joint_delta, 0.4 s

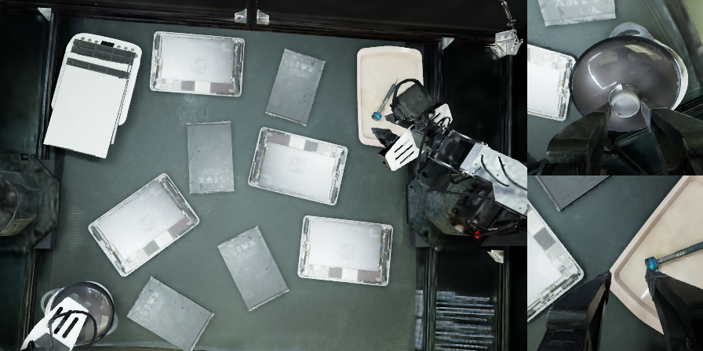R joints -39 -38 70 -16 24 26, 163 -297 92, 44 37 -82, 64 -77 0, 31. L joints -50 -8 34 0 65 -16, -209 292 119, 0 0 -100, -82 57 0, 28. Camera 6 -12 840, 7 -6 -100, 0 -100 6

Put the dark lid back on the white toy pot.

R500500500500500500499 L459493520497487462472
